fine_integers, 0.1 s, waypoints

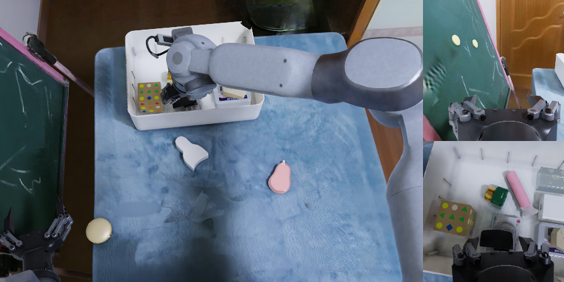R 669 -170 49, 31 -4 -95, -17 -99 -1, 73. L 535 219 132, 94 -13 -30, -14 -99 0, 90. Camera 127 22 1016, 39 -19 -90, -44 -90 0
66877,-16968,4915,30734,-2635,4867,7301,53536,21942,13181,24633,-1707,18071,8980

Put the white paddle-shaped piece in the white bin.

65942,-16853,7083,30667,-2583,4908,7428,53536,21941,13181,24633,-1707,18071,8980
